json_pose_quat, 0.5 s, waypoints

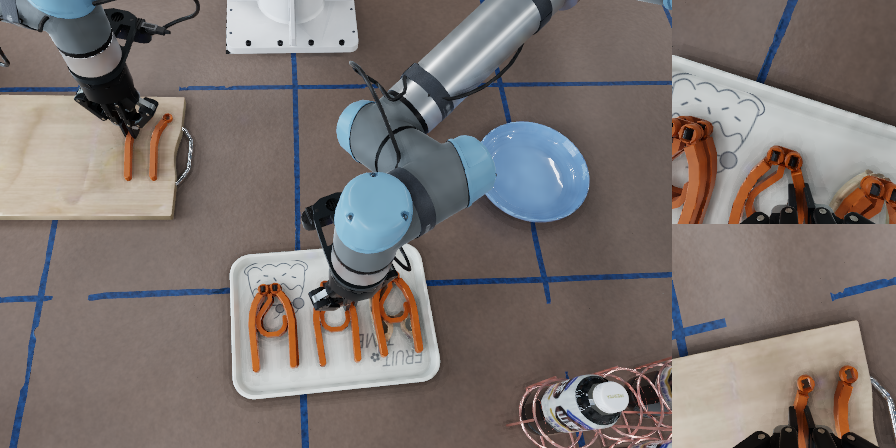R 310 -285 34, 0 0 -100, 27 96 0, 10. L 626 69 22, 1 0 -100, -35 94 0, 10. Camera 857 -12 814, -41 8 -91, 7 100 6
{"right": {"position": [0.310, -0.285, 0.034], "rotation": [0.000, 0.135, 0.991, 0.000], "gripper": 0.010}, "left": {"position": [0.626, 0.069, 0.022], "rotation": [0.004, -0.176, 0.984, 0.000], "gripper": 0.010}}

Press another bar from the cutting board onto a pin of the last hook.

{"right": {"position": [0.315, -0.285, 0.097], "rotation": [0.000, 0.334, 0.943, 0.000], "gripper": 0.000}, "left": {"position": [0.625, 0.066, 0.022], "rotation": [0.003, -0.176, 0.984, 0.000], "gripper": 0.000}}
